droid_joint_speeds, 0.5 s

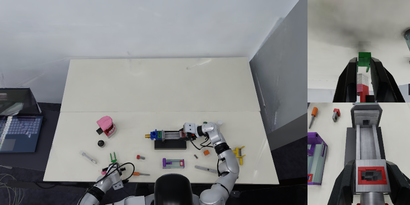R joints -57 -46 42 29 30 9 73, 329 -72 100, 1 81 -59, 100 -2 -1, 34. L joints 26 85 4 -34 67 -25 -45, 202 265 33, 46 15 -88, -30 95 1, 15. Camera -9 57 1138, 45 0 -89, -2 -100 -1

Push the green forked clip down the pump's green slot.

[0.00, 0.00, 0.00, 0.00, 0.00, 0.00, 0.00, 1.00, -0.02, -0.01, -0.03, 0.00, 0.02, 0.00, 0.00, 1.00]
